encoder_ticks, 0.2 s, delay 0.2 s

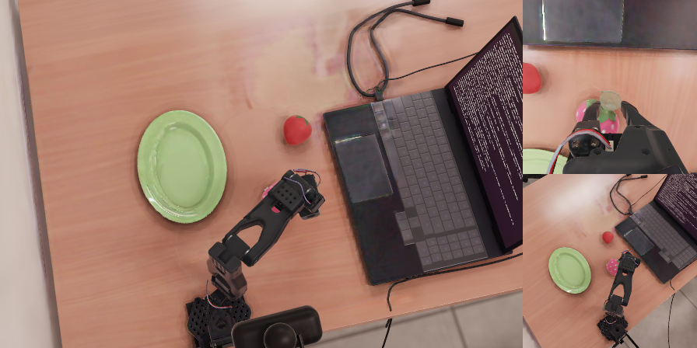R joints 58 0 5 71 61, 127 -197 76, 12 -20 -97, -99 -1 -12, 23. Camera -308 6 1423, 35 -10 -93, -27 -96 0
2709,2047,2104,2860,2738,23

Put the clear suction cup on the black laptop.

2819,2142,1979,2847,2894,0
